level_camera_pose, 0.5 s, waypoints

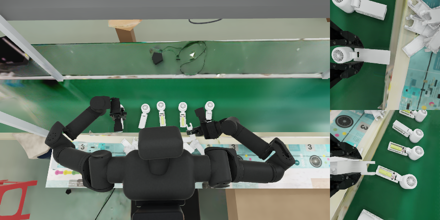R 151 1229 285, -37 92 17, 88 28 38, 36. L -316 1256 373, -15 99 1, -98 -15 -15, 38. Camera 1323, -1 94 33, 100 1 0
R538807321463592517588528538036 L421814343485599501402485485038

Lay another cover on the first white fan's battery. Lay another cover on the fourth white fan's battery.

R532812340468594509594530519026 L419818352477597500405477481027
